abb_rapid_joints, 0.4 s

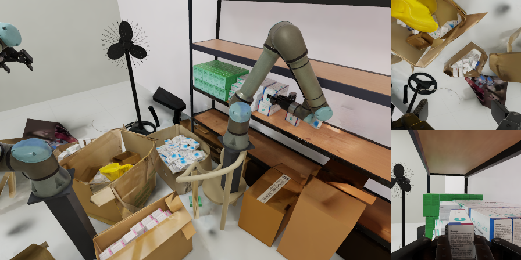R joints -28 -68 121 -51 -38 -1, 201 -832 815, 98 18 3, 18 -98 0, 24. L joints 72 -127 111 -103 -83 -15, 371 529 1087, 48 -2 -88, 2 100 -2, 87. Camera -802 60 1399, 77 -27 -57, -33 -94 0
T_ROB_R: MoveAbsJ [-27.8,-67.6,121.0,-51.1,-38.4,-1.4], vmax, fine, tool0;
T_ROB_R: g_MoveTo 24.3;
T_ROB_L: MoveAbsJ [71.6,-126.9,111.1,-102.6,-83.1,-15.0], vmax, fine, tool0;
T_ROB_L: g_MoveTo 87.1;

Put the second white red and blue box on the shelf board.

T_ROB_R: MoveAbsJ [-31.2,-68.0,120.6,-50.6,-41.7,-1.2], vmax, fine, tool0;
T_ROB_R: g_MoveTo 23.9;
